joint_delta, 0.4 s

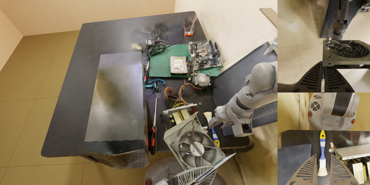R joints 49 25 169 -65 16 53 -13, 542 -87 54, 3 7 -100, -13 99 7, 41. L joints 126 63 2 -131 143 44 14, 314 42 295, 56 -78 29, 81 59 0, 4. Camera 258 188 768, 54 14 -83, 10 -99 -10

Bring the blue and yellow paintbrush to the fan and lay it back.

R486503498498508486508499 L500500500500500500500496
